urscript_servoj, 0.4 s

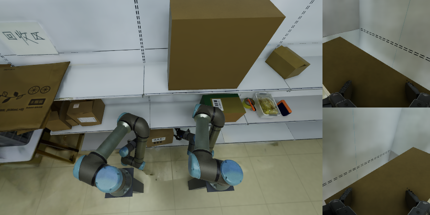R joints 74 14 104 -240 -41 -113, 479 -91 392, 53 63 -57, -68 -9 -73, 88. L joints 66 22 102 -270 -102 70, 442 202 393, 67 -50 -55, 67 8 74, 88. Camera -87 43 1757, 53 -2 -85, -5 -100 -1
servoj([1.2928, 0.2484, 1.8130, -4.1811, -0.7238, -1.9737]) # right
rq_move(0) # right
servoj([1.1581, 0.3809, 1.7807, -4.7123, -1.7723, 1.2286]) # left
rq_move(0) # left

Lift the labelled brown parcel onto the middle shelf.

servoj([1.1972, 0.2366, 1.8695, -4.1157, -0.6675, -2.1106]) # right
servoj([1.0325, 0.3834, 1.8004, -4.7473, -1.6728, 1.1592]) # left
